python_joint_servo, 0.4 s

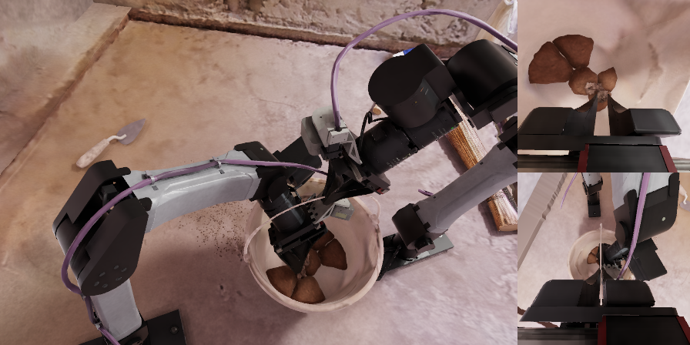R joints 85 60 86 -68 1 -1, 23 -72 321, 7 74 -67, 100 -8 2, 2. L joints -72 101 76 -51 38 20, 14 -40 116, -53 -37 -77, -85 22 48, 19. Camera -210 120 771, 56 -20 -81, -34 -94 0
right.servo_j([1.489, 1.041, 1.494, -1.187, 0.014, -0.021])
right.gripper.move(0.002)
left.servo_j([-1.258, 1.767, 1.329, -0.896, 0.664, 0.351])
left.gripper.move(0.019)

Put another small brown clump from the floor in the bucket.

right.gripper.move(0.000)
left.servo_j([-1.258, 1.766, 1.325, -0.892, 0.665, 0.353])
left.gripper.move(0.032)
